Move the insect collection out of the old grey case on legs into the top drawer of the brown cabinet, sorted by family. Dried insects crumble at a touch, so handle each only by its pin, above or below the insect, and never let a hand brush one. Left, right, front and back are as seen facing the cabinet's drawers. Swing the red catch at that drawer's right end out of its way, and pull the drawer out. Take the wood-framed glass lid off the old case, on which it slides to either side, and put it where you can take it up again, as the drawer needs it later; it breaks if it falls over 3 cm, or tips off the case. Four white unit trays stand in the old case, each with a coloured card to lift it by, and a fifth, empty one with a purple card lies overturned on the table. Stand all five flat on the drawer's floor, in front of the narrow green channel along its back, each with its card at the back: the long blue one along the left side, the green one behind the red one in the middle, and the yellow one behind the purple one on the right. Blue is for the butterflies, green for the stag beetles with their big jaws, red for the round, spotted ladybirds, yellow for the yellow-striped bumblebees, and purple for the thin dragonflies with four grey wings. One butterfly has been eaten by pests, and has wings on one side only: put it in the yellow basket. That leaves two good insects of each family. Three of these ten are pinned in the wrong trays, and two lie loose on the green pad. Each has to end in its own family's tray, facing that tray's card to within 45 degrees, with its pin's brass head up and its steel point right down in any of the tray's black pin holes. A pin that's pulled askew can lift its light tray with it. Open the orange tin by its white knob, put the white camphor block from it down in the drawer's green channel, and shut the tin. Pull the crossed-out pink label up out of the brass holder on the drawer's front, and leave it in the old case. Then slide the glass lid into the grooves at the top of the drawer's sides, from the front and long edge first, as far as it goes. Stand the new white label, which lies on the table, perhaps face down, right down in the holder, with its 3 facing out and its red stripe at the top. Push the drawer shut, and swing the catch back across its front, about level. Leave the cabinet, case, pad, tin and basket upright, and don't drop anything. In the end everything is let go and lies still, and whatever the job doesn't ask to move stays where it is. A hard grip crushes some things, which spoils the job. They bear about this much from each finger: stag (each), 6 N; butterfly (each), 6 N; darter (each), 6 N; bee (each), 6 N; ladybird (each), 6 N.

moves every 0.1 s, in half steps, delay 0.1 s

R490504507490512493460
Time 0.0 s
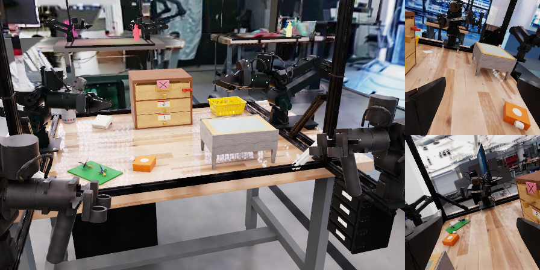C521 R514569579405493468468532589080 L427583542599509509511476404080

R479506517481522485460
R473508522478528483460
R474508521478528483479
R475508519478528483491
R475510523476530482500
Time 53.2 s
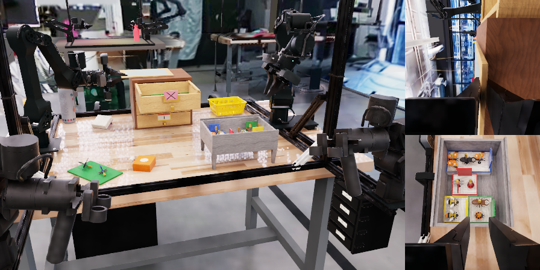C521 R551573536450586487475501597018 L428572607597503525498600498007

R434532488504498488500 L500500500500500500520
R459520491503500492500
R456522492502500491500
R446526489501500488500
R434532488502500487500
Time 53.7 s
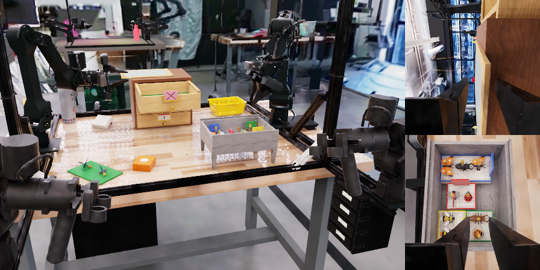C521 R538579534458590489475501597018 L429572607597503526498600498030

R460520490503498492500
R457520490502498491500 L478502493
R447524487503498490500 L457502487
R433530486502500487500 L447504484
R457520490502500491500 L466502489
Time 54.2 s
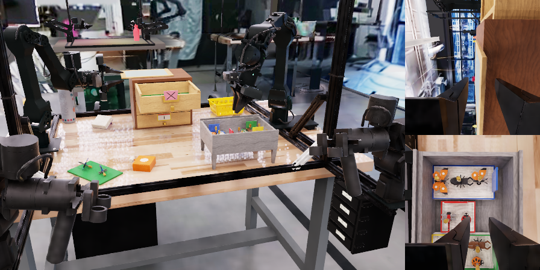C521 R525586532467594490475501597018 L423572606597502526498600498030

R457520490502500491500 L478508493500502507540
R446524489503498490500 L482514494499504514540
R433530489504500488500 L478518496501504518538
R459520491502498491500 L488508496502504511519
R485506496 L490514497500506520508
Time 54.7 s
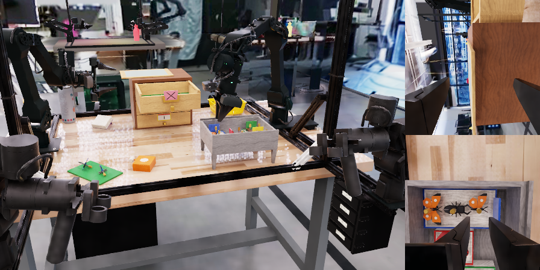C521 R512593530476597492475501597018 L417574604597511524489599498075

L488524499499508532500
L485534496501510538500
L485530496503512540500
L486528499503512540500
L486530499501510538500
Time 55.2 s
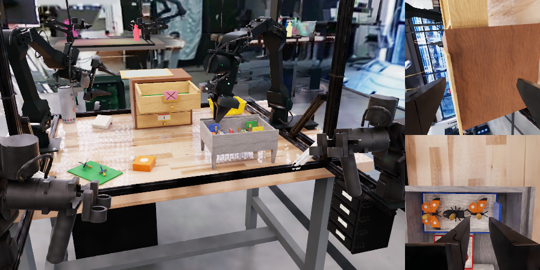C521 R511593529477597492475502597018 L414581603591537516462593501079

L486532499501510538500
L484532498500510540500
L484532498500510540500
L483530499501510538500
L484530498501510538500
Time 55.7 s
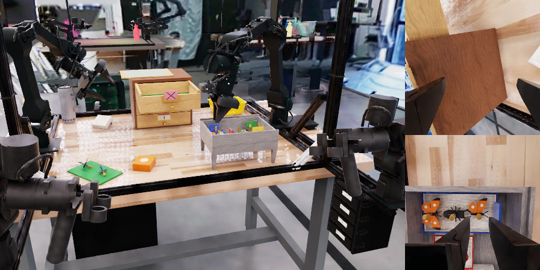C521 R511593529477597492475502597018 L410589602575566508434575506079

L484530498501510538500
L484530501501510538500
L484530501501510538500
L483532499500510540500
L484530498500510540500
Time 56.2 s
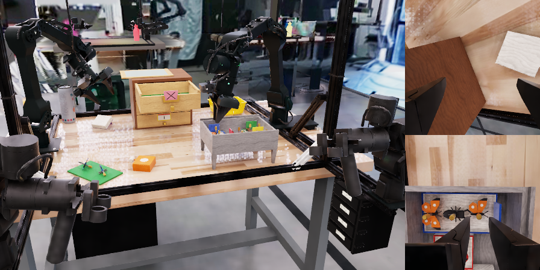C521 R511593529477597492475502597018 L405597602550587503414549515079

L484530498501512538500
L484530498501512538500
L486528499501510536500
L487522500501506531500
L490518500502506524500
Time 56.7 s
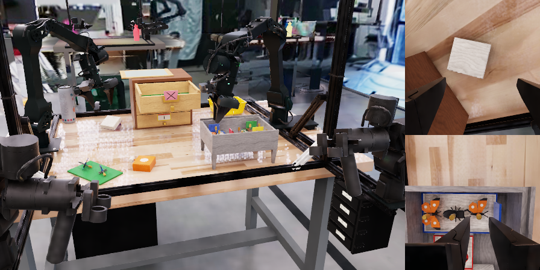C521 R511593529477597492475502597018 L401604601519598501405519524079

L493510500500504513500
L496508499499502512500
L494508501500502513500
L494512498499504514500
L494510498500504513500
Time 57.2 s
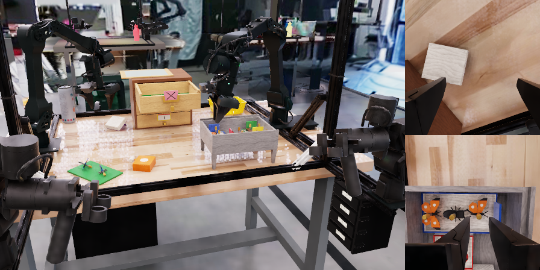C521 R511593529477597492475502597018 L398607601505600501404504527079

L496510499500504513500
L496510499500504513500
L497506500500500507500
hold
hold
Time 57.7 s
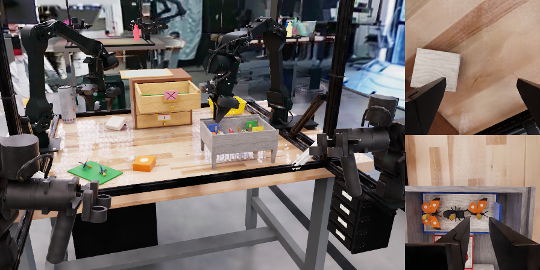C521 R511593529477597492475502597018 L398609601497600501404497529079

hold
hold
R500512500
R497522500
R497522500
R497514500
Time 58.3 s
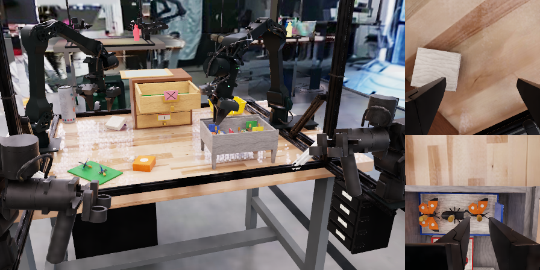C521 R511596529477597492475502597018 L398609601497600501404497529079

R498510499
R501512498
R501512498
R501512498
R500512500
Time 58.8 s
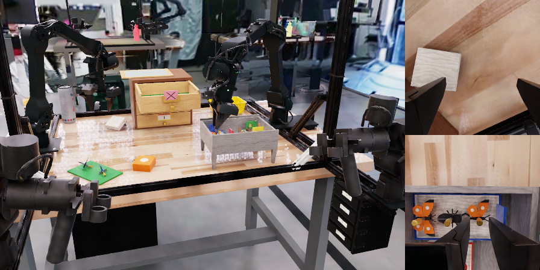C521 R510599529477597492475502597018 L398609601497600501404497529079

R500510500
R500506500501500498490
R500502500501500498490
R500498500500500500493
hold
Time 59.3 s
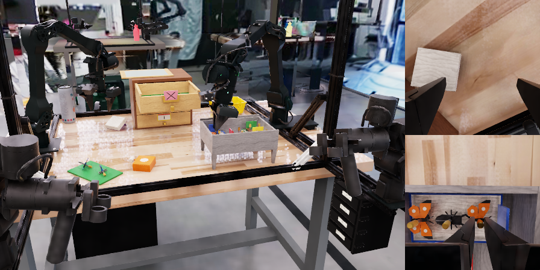C521 R511600529478597493475501597007 L398609601497600501404497529079

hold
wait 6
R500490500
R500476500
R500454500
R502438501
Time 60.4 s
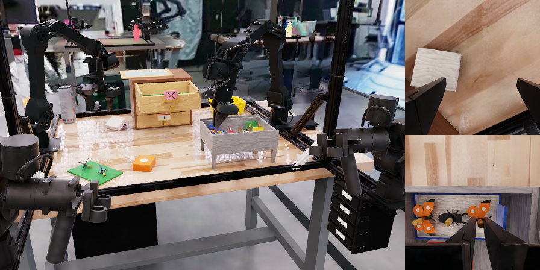C521 R510597529477597493475501597007 L398609601497600501404497529079

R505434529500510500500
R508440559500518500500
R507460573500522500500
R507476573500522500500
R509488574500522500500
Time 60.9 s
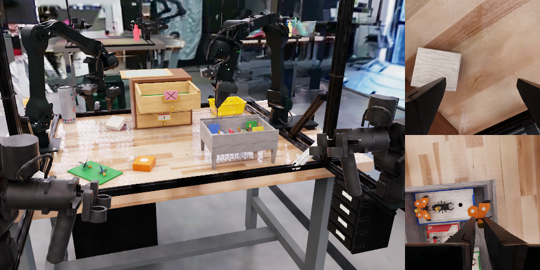C521 R512583540477597495485502599007 L398609601497600501404497529079

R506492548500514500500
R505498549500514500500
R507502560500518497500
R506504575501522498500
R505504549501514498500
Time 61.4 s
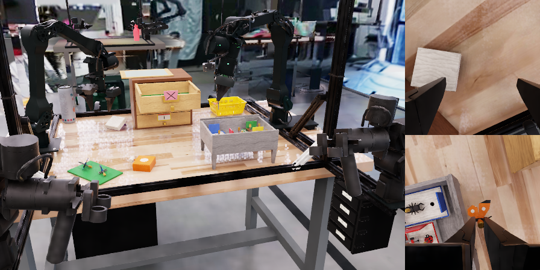C521 R514582556476597498501502600007 L398609601497600501404497529079

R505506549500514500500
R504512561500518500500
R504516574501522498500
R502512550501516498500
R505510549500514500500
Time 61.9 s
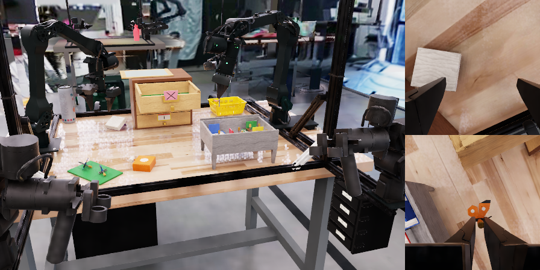C521 R515584572477597503518501598007 L398609601497600501404497529079

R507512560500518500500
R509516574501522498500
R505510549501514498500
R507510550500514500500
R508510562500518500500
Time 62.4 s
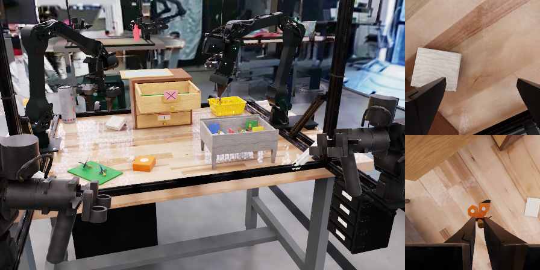C521 R517586585478597506531501595007 L398609601497600501404497529079

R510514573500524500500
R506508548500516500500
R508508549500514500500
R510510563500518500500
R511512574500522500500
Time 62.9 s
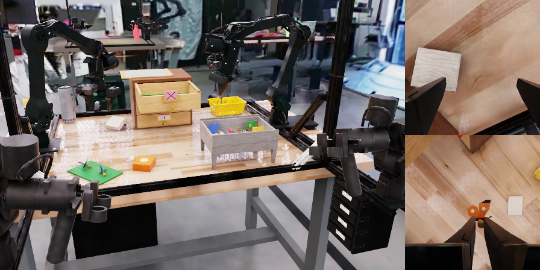C521 R519588600479597509546501589007 L398609601497600501404497529079

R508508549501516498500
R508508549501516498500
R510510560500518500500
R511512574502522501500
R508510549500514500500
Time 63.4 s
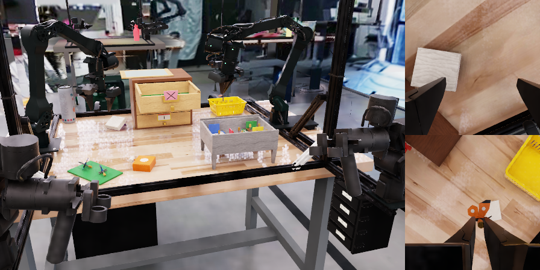C521 R523591617481597514562501579007 L398609601497600501404497529079

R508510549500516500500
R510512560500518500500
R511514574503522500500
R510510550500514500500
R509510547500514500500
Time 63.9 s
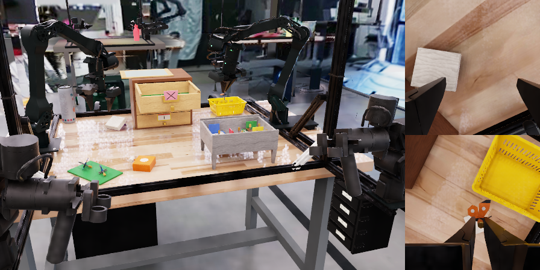C521 R525593631483597517573501568007 L398609601497600501404497529079

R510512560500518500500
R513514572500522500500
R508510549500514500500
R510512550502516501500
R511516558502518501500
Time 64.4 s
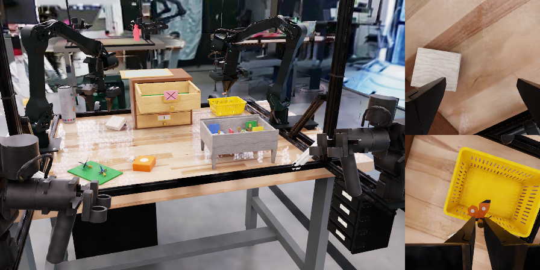C521 R528596644485597519581501558007 L398609601497600501404497529079

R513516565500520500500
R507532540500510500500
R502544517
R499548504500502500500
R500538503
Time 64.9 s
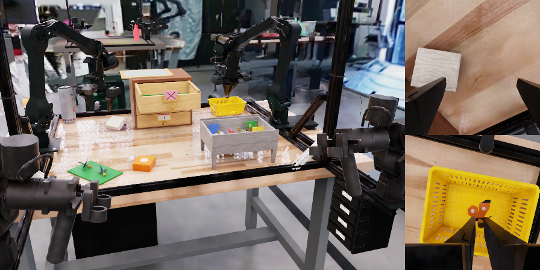C521 R530604654487597521587501550007 L398609601497600501404497529079

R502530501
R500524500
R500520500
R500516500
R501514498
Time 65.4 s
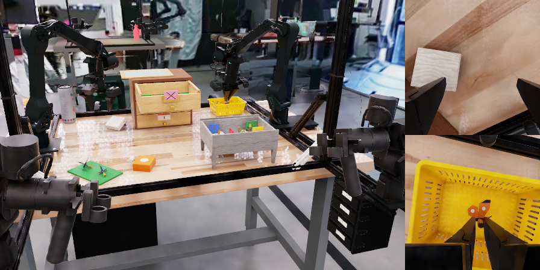C521 R530610654487597521587501549007 L398609601497600501404497529079

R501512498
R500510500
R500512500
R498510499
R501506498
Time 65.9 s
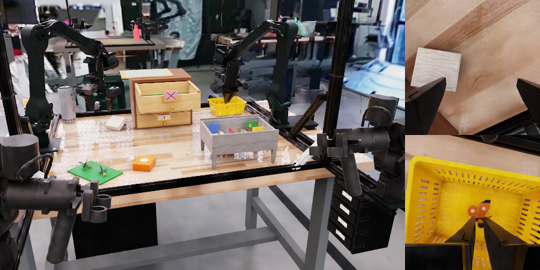C521 R530612654487597521587501549007 L398609601497600501404497529079

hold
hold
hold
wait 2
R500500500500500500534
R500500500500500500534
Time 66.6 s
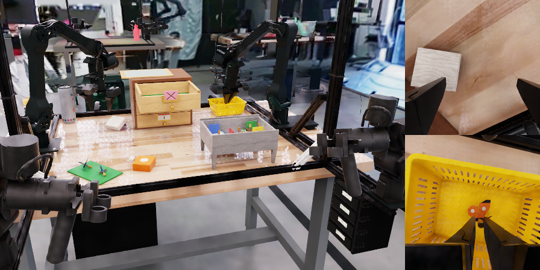C521 R530613654487597521587501549012 L398609601497600501404497529079

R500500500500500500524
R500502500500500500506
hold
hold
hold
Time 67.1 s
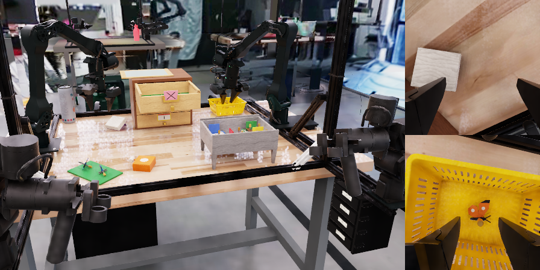C521 R530613654487597521587501549040 L398609601497600501404497529079

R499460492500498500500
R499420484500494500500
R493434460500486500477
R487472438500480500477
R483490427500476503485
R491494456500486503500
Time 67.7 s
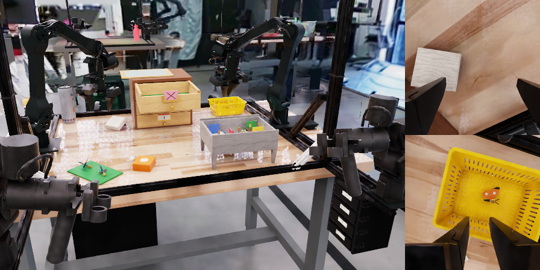C521 R527602643483597519580502560018 L398609601497600501404497529079

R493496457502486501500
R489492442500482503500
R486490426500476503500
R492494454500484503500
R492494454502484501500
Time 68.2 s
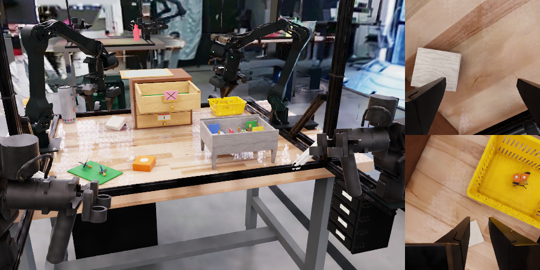C521 R525600631479596517571503570018 L398609601497600501404497529079

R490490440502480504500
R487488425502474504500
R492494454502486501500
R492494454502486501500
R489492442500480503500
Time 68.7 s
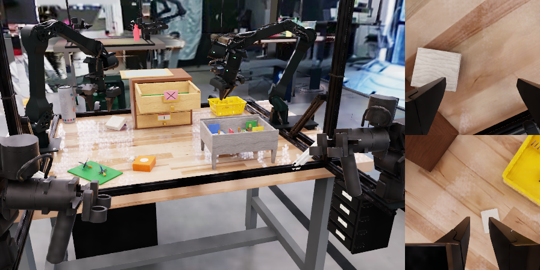C521 R522598617475596515559503581018 L398609601497600501404497529079

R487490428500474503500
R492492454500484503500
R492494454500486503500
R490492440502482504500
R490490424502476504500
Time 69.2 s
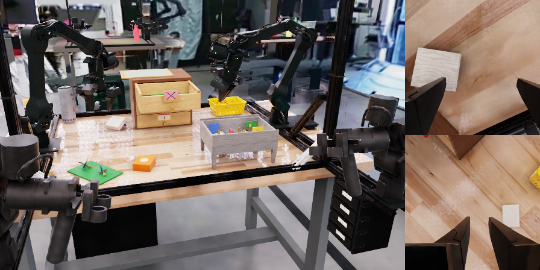C521 R519596603470595511545504589018 L398609601497600501404497529079

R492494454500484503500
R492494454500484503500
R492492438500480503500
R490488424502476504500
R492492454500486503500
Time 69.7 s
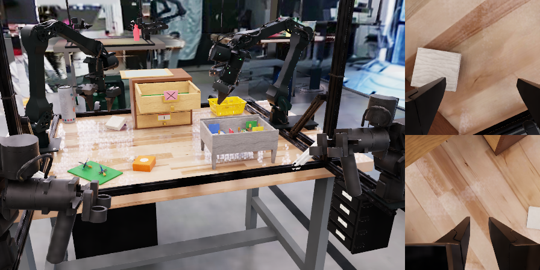C521 R517594586466594505527504596018 L398609601497600501404497529079

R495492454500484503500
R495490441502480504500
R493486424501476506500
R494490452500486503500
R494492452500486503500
